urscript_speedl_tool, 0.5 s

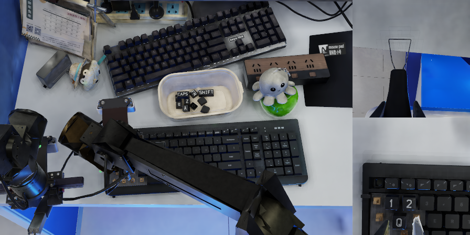R -133 820 323, -2 90 43, 100 -1 6, 21. L -273 794 203, 2 100 -9, 100 -1 8, 24. Camera 878, -3 90 43, 100 3 0

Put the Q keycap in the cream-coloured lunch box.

speedl(in_tool([-0.011, -0.007, 0.018, 0.00, 0.00, 0.00]), a=5) # right
rq_move(191) # right
speedl(in_tool([-0.001, -0.002, 0.000, 0.00, 0.00, 0.00]), a=5) # left
rq_move(255) # left
